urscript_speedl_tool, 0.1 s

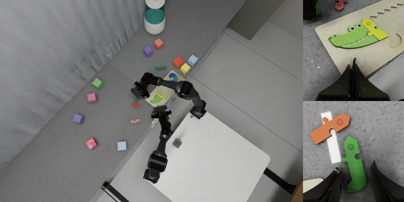R -88 1344 431, -28 94 -21, -67 -3 74, 41. L 52 1348 327, -23 63 74, 97 5 25, 0. Camera 1365, 0 96 27, 100 0 0

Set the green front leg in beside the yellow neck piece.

speedl(in_tool([0.000, 0.000, 0.000, 0.00, 0.00, 0.00]), a=5) # right
rq_move(148) # right
speedl(in_tool([0.000, 0.000, 0.000, 0.00, 0.00, 0.00]), a=5) # left
rq_move(255) # left
